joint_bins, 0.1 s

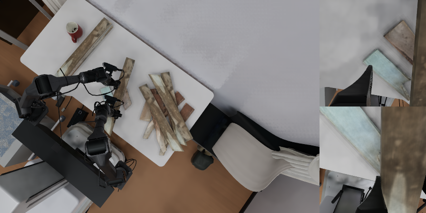R joints 46 122 -65 -2 38 31, 241 -48 106, -1 -2 -100, 32 -95 1, 62. L joints -31 133 -98 3 59 -49, 380 67 143, 1 0 -100, 24 -97 0, 89. Camera 356 -325 1443, 7 5 -100, 59 -81 0

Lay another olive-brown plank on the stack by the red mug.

130 129 125 128 129 130 55 125 132 124 128 127 123 231
